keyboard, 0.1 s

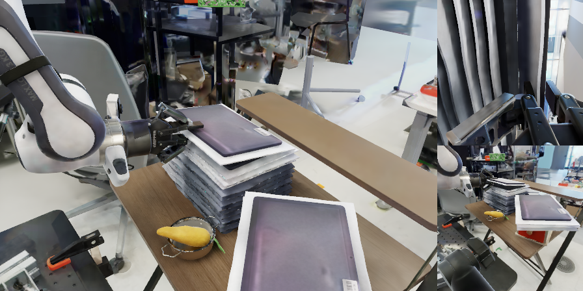R -49 383 707, 87 11 47, 11 -99 3, 21. Camera 572, 0 51 86, 100 0 0

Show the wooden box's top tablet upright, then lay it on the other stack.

> r1 k2 j3 z11
